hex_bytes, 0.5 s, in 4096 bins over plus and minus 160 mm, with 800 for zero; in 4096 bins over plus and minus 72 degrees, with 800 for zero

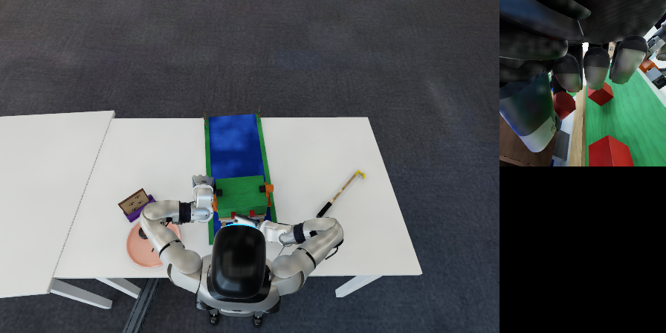R -1 1051 384, 2 83 56, 100 -1 -3, 18, tips -11 -82 123, -12 -113 123, -1 -83 78, 13 -85 73, 29 -88 66. L -126 979 474, 20 98 -5, -13 7 99, 17, tips 22 76 131, 19 105 130, 19 80 82, 32 83 74, 44 86 63. Camera 1119, 2 86 51, 100 -2 0

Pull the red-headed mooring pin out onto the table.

8008008008027FC7FFFFF80080080080080080080080080080080080080080080079C7FD8107FA8187FBFFF800800800800800800800800800800800800800800800
